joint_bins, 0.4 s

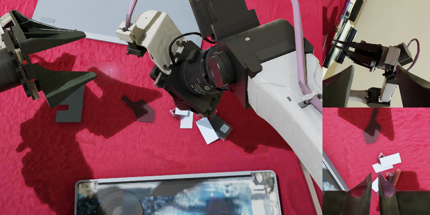R joints 22 116 94 -45 -25 -36, 399 -3 83, 17 53 -83, 90 -42 -8, 9. L joints 12 115 64 22 73 -90, 438 140 159, 45 -88 -14, 48 11 87, 65. Camera 158 12 702, 35 2 -94, 1 -100 -2

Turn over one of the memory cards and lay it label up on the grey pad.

132 123 127 126 149 150 104 128 128 128 128 128 128 194
